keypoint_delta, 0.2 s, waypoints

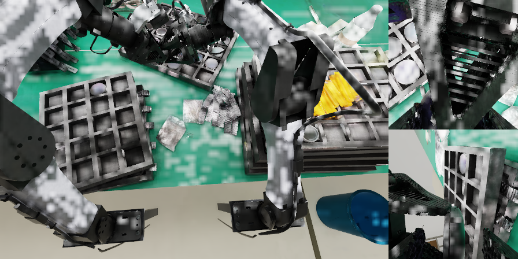R -75 365 384, -91 35 -21, 33 94 10, 49. L -87 356 381, 62 74 27, 44 -4 -90, 47. Camera 547, 3 92 39, 100 -3 0

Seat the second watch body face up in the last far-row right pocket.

R503499500499498500503506501 L498500499497501505500500496
